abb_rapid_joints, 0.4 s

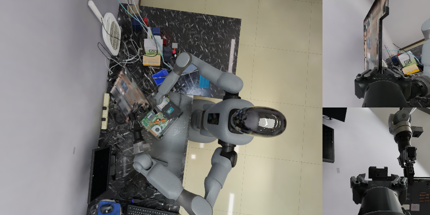R joints 10 64 -79 82 -9 -15 61, 623 81 414, 53 62 58, -46 -37 81, 84. L joints 106 48 -58 -92 -90 -28 31, 590 25 501, 37 -90 -21, -82 -21 -53, 11. Camera 415 42 1419, 1 -7 -100, -99 -14 0
T_ROB_R: MoveAbsJ [9.8,64.1,-79.0,82.3,-8.9,-14.6,60.9], vmax, fine, tool0;
T_ROB_R: g_MoveTo 84.0;
T_ROB_L: MoveAbsJ [106.5,48.1,-58.3,-91.6,-89.8,-27.6,30.5], vmax, fine, tool0;
T_ROB_L: g_MoveTo 11.4;

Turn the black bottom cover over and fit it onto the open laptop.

T_ROB_R: MoveAbsJ [9.9,64.1,-79.0,82.2,-8.9,-14.5,60.7], vmax, fine, tool0;
T_ROB_R: g_MoveTo 42.8;
T_ROB_L: g_MoveTo 0.0;
